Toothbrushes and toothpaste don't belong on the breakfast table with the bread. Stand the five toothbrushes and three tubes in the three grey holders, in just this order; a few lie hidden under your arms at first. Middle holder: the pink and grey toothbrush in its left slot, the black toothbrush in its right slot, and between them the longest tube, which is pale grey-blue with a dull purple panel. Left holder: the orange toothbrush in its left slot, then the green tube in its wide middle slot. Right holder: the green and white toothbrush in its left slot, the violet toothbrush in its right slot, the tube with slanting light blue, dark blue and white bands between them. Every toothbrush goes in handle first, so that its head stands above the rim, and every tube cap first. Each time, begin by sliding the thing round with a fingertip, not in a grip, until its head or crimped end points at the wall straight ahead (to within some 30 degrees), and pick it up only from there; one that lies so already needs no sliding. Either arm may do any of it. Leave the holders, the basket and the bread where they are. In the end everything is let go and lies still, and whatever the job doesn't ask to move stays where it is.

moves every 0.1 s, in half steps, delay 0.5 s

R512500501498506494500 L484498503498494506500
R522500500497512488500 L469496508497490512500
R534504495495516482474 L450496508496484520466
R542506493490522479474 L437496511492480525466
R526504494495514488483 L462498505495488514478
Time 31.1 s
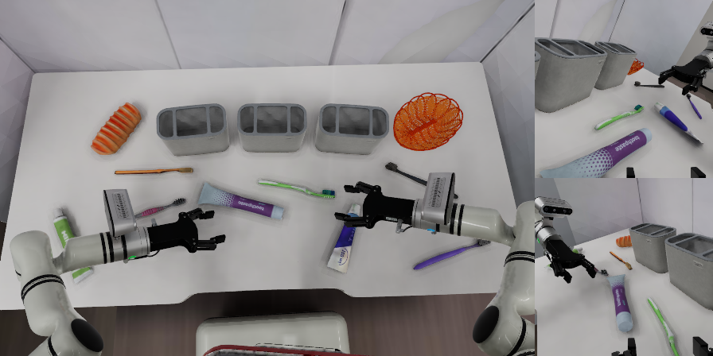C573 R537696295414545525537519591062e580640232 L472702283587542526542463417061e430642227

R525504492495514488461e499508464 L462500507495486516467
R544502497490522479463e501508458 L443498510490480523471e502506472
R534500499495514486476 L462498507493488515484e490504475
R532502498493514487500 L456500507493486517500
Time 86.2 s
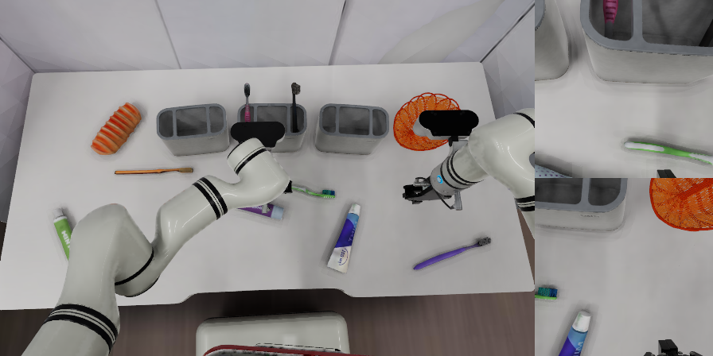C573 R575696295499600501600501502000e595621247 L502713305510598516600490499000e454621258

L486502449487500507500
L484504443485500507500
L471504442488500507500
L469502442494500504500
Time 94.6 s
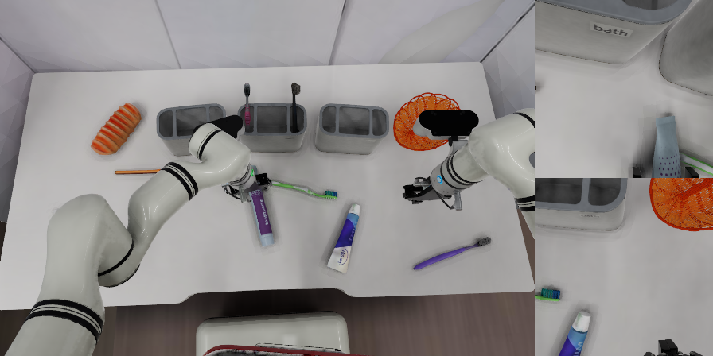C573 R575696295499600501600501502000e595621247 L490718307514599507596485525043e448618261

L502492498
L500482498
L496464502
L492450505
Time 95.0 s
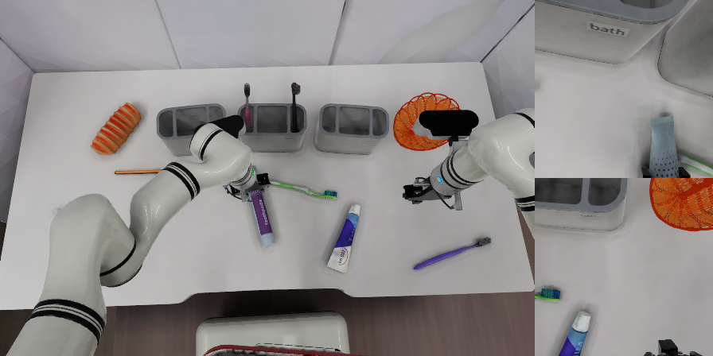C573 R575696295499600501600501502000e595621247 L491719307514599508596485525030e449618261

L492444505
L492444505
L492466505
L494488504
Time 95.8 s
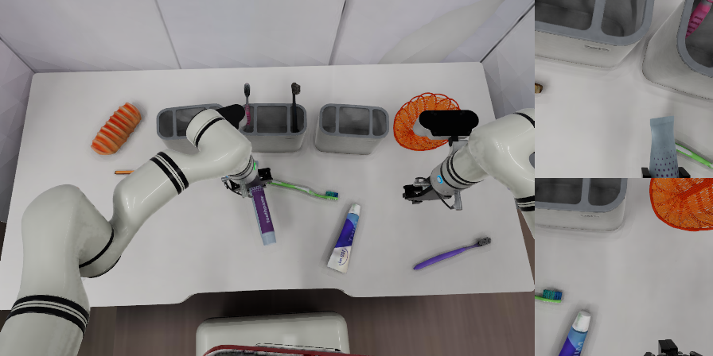C573 R575696295499600501600501502000e595621247 L492706306514599507596485524030e443615263

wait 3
L502484506506506502490
L503468510512512501490
L501450516520520502490
L495442518527524506490
L498444522526528504490
L498450522524530502490
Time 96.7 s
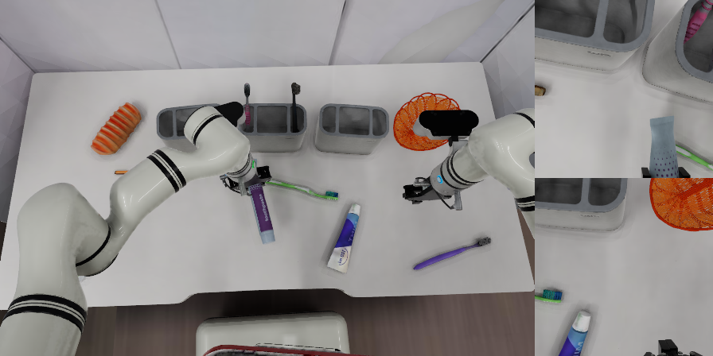C573 R575696295499600501600501502000e595621247 L491704306514599508596485523031e441614263

L498452524524530500490
L502454524524530498490
L500458524522530496490
L500462524520532496490e461502487
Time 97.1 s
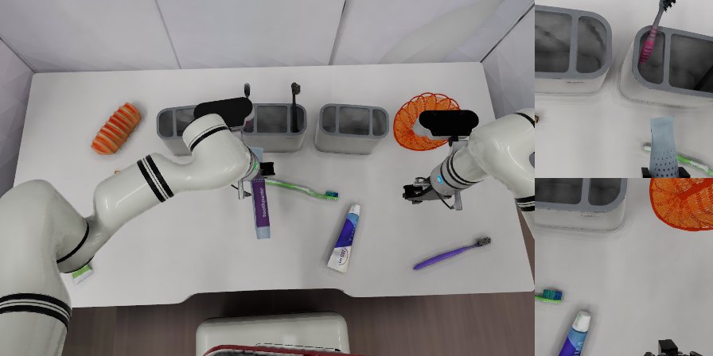C573 R575696295499600501600501502000e595621247 L493694309515597520599484506031e436612264

L500464524520532494490e461504483
L504466522519530492490
L502466522519530490490
L504462526519530490490
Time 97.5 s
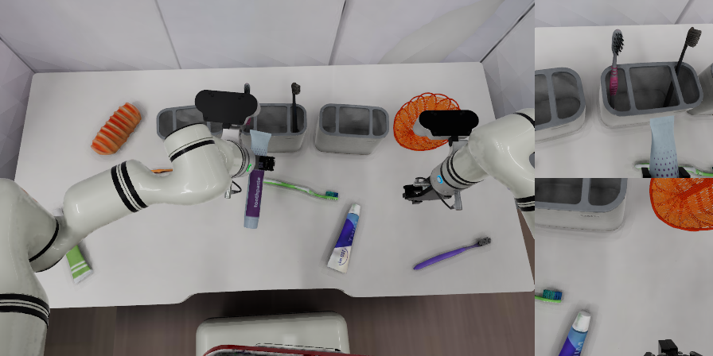C573 R575696295499600501600501502000e595621247 L494683313523592533596485477031e427609263

L502462530521524486490
L506458532523522482490
L505460536525516482490
L507456542526510478490
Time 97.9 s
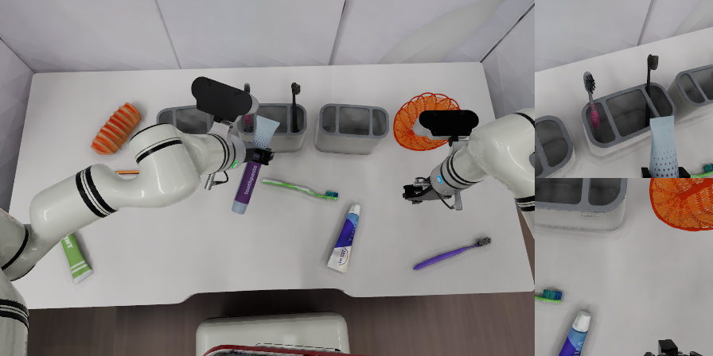C573 R575696295499600501600501502000e595621247 L495676318536585539586486452031e419609260

L507460544526500476490
L508464546526492476490e497552460
L513470541526486478490e515570457
L517476537524482478490
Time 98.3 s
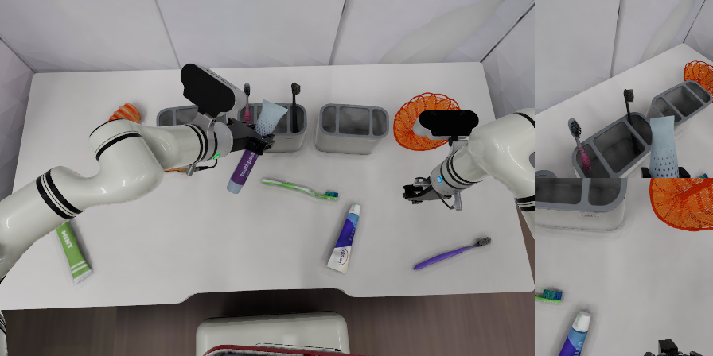C573 R575696295499600501600501502000e595621247 L496669323549575543576487436031e412609256

L517482535525480480490
L515482535525476482490
L516488531523480484490
L518492527519484485490
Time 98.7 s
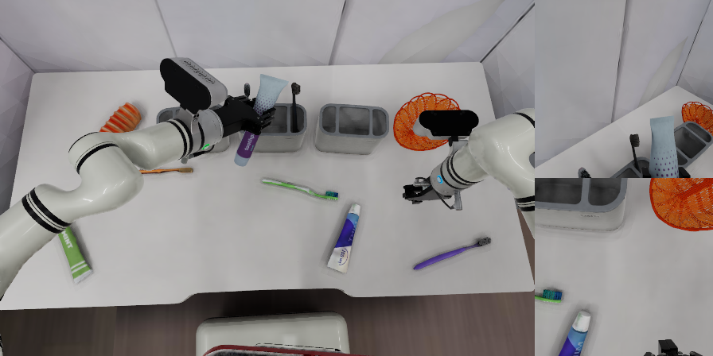C573 R575696295499600501600501502000e595621247 L498660334559554560576488436031e411618247

L514494521515488487490
L513494511511494491490
L509494511510496495490
L507494513510496495490
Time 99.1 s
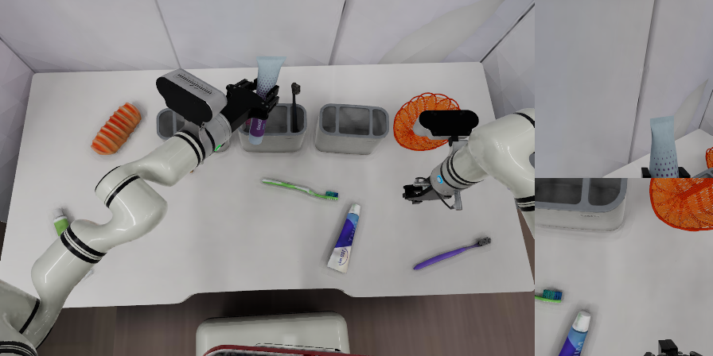C573 R575696295499600501600501502000e595621247 L499656341555538575583489445031e418631239

L509494511508496493490
L509496509508496493490
L507494510508498495490
L509496509508498495490
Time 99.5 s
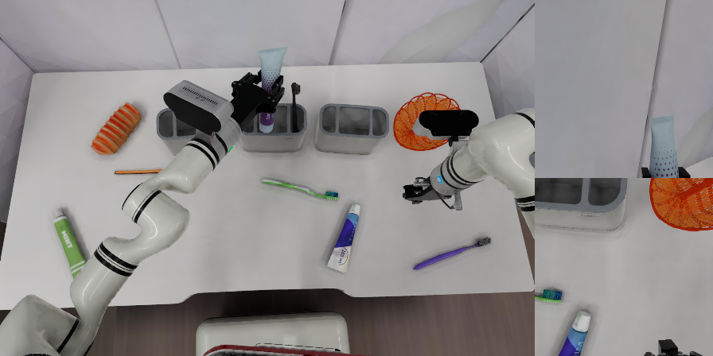C573 R575696295499600501600501502000e595621247 L500655345551526582586489450031e428639233

L507494510508498497490e527508492
L510494501e521506492
L508496497499500492490
L504498500
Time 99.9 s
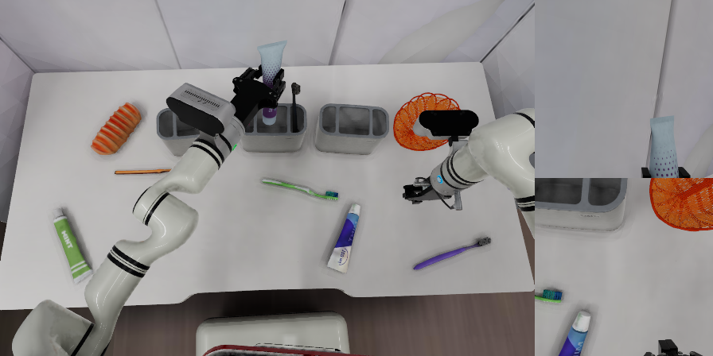C573 R575696295499600501600501502000e595621247 L501655348549520585587488453031e433641231

L504498500
L502496500
L502496500
hold
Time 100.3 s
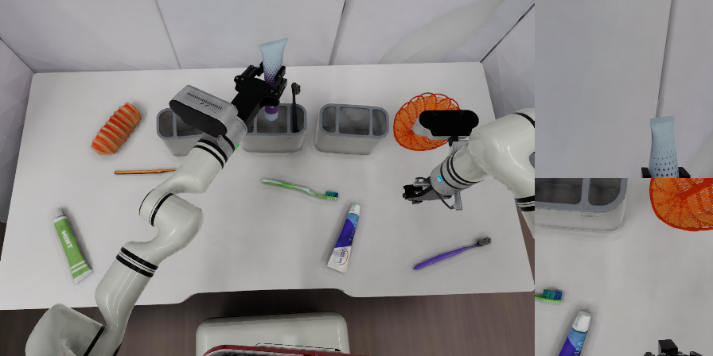C573 R575696295499600501600501502000e595621247 L501655349548516586588489453031e435642231

hold
hold
hold
hold
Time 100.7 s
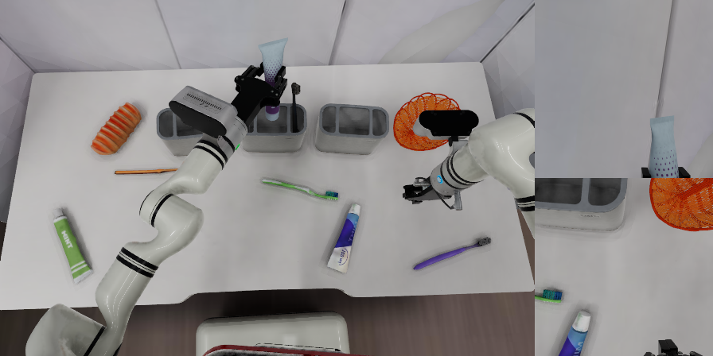C573 R575696295499600501600501502000e595621247 L502655349548516586587488453031e435642230

L502514500
L502530500
L500554498
L500564496
L498542498
L498538500
L502554500
L500568496
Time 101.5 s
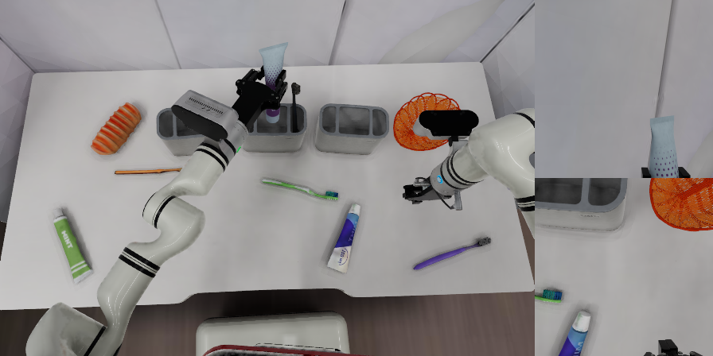C573 R575696295499600501600501502000e595621247 L502659349549516586587488453031e436642231

L504552498
L506554498
L506546498
L510526497
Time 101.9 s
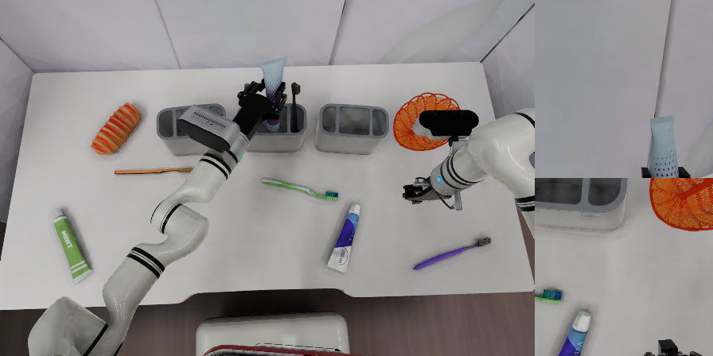C573 R575696295499600501600501502000e595621247 L501673348548516586588488453031e437641233

L510506499502500500519
L506502500500500500519
L504500500500500500517e494496506
Le492496507
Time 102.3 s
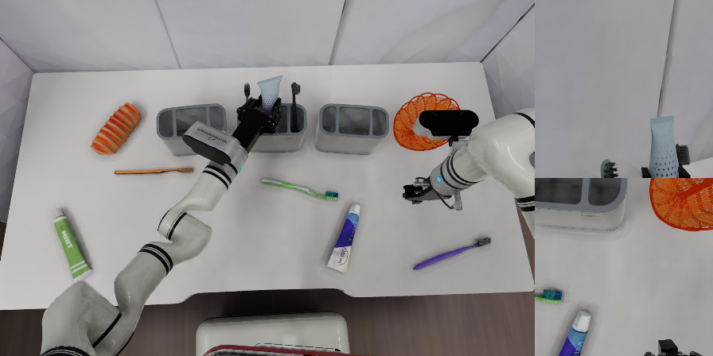C573 R575696295499600501600501502000e595621247 L501685348548517586588488454031e441639237

L494500502
L494502502
L500506498
L493494485
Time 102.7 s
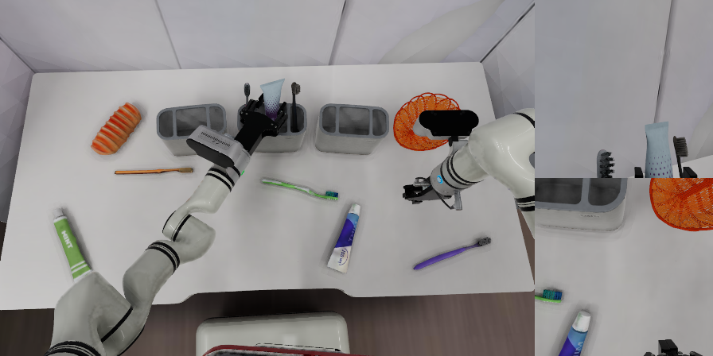C573 R575696295499600501600501502000e595621247 L503686347549516586587489452048e444638239

L488478473
L467474456
L458470445
L471486464
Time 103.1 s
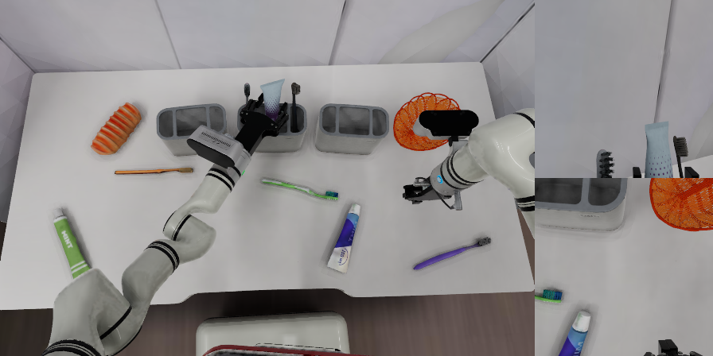C573 R575696295499600501600501502000e595621247 L502685348548516586588488453048e442638239

L485510485
L500508494
L504502496
L504504496
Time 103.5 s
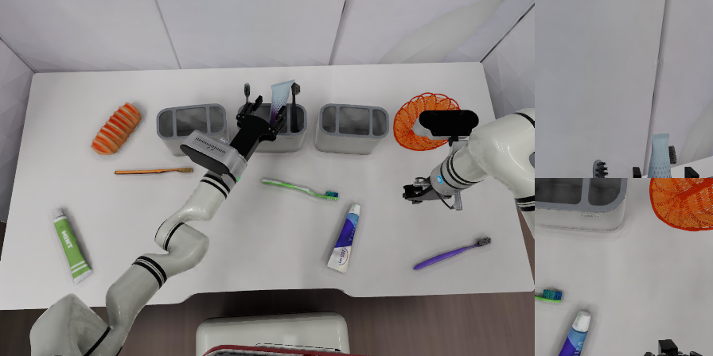C573 R575696295499600501600501502000e595621247 L500678342549514586587489452048e435641231

L502504496
hold
hold
hold
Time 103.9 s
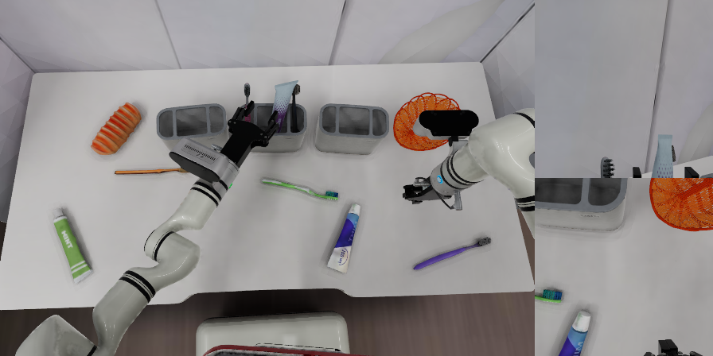C573 R575696295499600501600501502000e595621247 L497677339548515587588489453048e432643225

hold
hold
L478500498494498502500
L455498493488494507500
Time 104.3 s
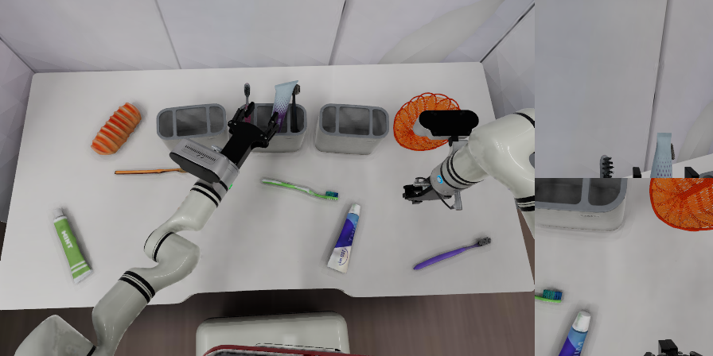C573 R575696295499600501600501502000e595621247 L497678338548516586588489453048e431643225

L431500493485490511469
L427506488483490511469
L425506488483492511480
L425510488481492512478
L425508490481490512481
L425508488481490512491
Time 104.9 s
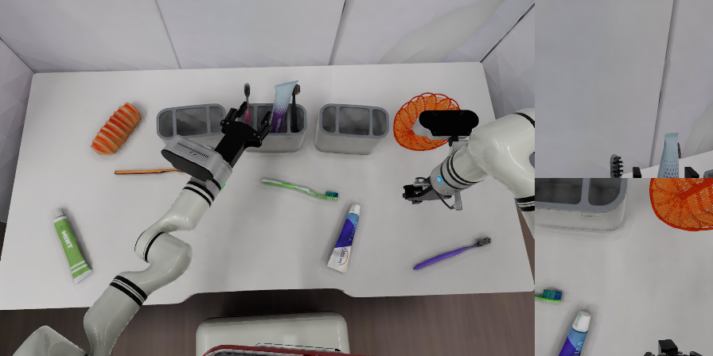C573 R575696295499600501600501502000e595621247 L491677338545521587589490456043e429643221

L455506491488494507500
L453508494489494509500
L441512491483492509500
L425510492481490512500
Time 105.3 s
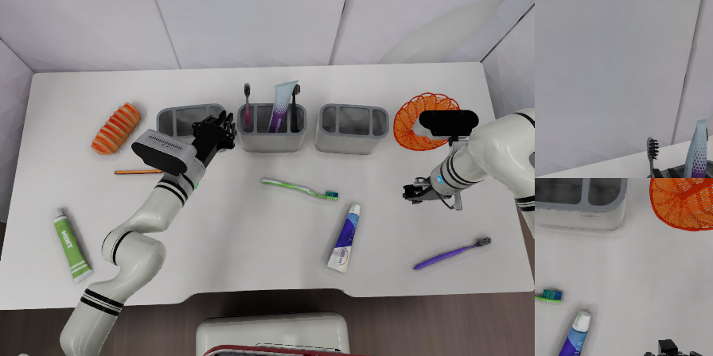C573 R575696295499600501600501502000e595621247 L476677335538535586592492463004e426643215

L429514491479490512500
L429516491479490512500
L435516491481492512500e466480525
L435518493481490510500
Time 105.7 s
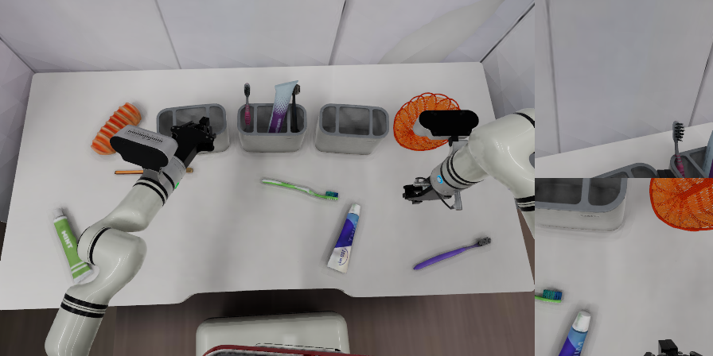C573 R575696295499600501600501502000e595621247 L465679333531547583595493469000e424643214

L431522493479490510500
L439522493481492510500
L441526493479492510500
L439532493477490508500
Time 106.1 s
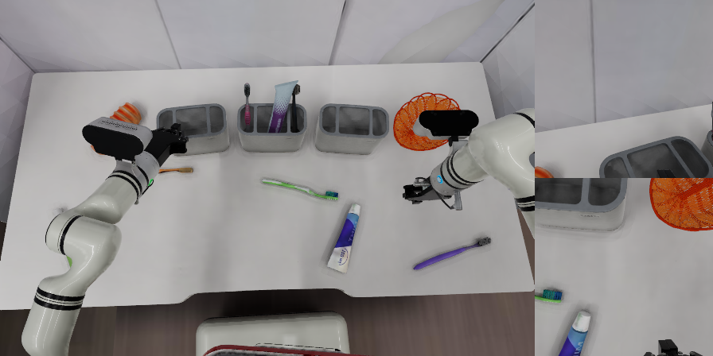C573 R575696295499600501600501502000e595621247 L449683331520562576597497477000e418640218

L446528496481490508500
L452530496481490508500e505488536
L449540494476488506500e507486544
L460536495478490506500
